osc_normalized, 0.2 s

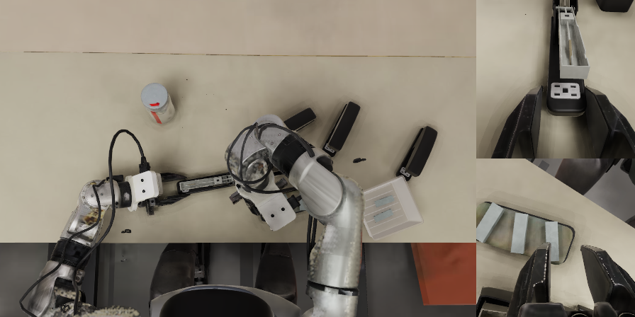R 194 -77 60, -40 -26 -88, -56 83 1, 24. L 228 84 10, 19 -88 -43, -98 -22 1, 29. Camera 153 -2 855, 16 -3 -99, 3 -100 3

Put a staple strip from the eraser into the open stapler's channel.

[-0.001, 0.002, -0.002, 0.000, 0.000, 0.000, 0.44, 0.000, 0.000, 0.000, 0.000, 0.000, 0.000, 1.00]
